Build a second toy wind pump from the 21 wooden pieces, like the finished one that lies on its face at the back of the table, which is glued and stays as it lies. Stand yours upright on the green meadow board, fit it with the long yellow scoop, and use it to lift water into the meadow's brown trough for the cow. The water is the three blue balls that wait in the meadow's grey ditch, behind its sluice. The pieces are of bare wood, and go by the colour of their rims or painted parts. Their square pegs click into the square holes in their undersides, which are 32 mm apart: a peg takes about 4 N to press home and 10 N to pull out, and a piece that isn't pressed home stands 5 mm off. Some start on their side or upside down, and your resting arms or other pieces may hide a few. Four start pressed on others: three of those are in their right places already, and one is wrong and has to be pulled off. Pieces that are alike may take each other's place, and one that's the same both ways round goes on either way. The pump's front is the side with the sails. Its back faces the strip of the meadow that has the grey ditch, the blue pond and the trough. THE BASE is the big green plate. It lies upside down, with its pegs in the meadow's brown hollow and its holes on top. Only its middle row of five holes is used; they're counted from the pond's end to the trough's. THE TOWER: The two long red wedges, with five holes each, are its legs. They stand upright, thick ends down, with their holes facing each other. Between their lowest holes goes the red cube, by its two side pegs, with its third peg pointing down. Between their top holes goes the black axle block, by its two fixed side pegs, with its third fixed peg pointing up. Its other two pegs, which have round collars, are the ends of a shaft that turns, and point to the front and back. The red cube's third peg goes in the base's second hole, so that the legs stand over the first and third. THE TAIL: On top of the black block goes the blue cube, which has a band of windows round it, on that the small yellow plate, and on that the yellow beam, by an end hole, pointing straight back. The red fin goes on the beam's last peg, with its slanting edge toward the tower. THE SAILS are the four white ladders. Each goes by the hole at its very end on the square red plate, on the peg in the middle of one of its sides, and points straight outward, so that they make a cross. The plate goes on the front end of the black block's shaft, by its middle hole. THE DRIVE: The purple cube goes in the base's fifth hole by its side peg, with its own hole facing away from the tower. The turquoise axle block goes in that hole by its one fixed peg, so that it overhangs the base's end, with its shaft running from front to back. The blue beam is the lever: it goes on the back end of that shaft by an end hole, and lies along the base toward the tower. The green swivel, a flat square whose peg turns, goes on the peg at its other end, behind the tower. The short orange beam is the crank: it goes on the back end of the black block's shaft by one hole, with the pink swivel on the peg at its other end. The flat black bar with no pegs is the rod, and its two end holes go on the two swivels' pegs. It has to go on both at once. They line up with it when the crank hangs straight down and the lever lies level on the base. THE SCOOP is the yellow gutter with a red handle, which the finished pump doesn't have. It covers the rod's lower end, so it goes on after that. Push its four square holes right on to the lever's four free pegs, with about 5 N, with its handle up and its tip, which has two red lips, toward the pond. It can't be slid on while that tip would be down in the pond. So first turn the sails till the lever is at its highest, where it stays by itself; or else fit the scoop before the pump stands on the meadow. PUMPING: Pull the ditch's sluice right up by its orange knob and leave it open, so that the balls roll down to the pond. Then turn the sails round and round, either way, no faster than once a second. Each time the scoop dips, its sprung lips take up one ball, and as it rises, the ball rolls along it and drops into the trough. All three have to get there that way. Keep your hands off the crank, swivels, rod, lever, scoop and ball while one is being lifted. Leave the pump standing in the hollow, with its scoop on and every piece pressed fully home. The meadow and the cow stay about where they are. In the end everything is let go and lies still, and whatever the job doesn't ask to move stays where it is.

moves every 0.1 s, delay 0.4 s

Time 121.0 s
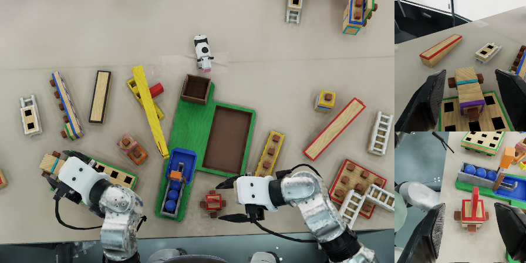C572 R515711279414551493494503600054e574696245 L433708302419525553555503583053e470715238

R501498502
hold
hold
hold
